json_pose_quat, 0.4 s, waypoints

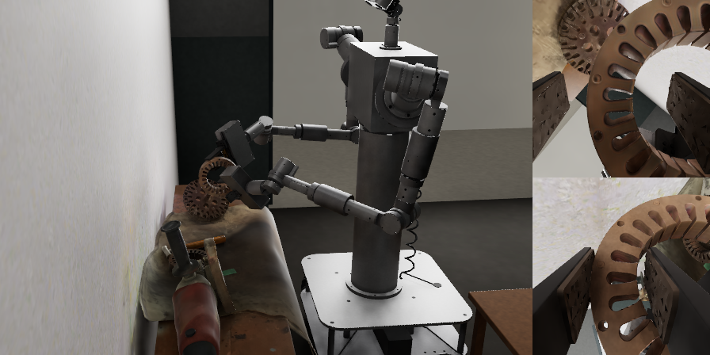R 492 -90 260, 66 71 -25, -35 -1 -94, 31. L 442 -74 178, 38 -87 -32, 64 0 77, 63. Camera 508 1774 888, -10 -93 -34, -99 10 0
{"right": {"position": [0.492, -0.090, 0.260], "rotation": [0.593, -0.694, 0.380, -0.149], "gripper": 0.031}, "left": {"position": [0.442, -0.074, 0.178], "rotation": [0.580, 0.706, 0.402, -0.058], "gripper": 0.063}}

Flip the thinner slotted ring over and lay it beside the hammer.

{"right": {"position": [0.494, -0.090, 0.263], "rotation": [0.596, -0.692, 0.378, -0.152], "gripper": 0.000}, "left": {"position": [0.442, -0.053, 0.181], "rotation": [0.578, 0.705, 0.407, -0.062], "gripper": 0.065}}
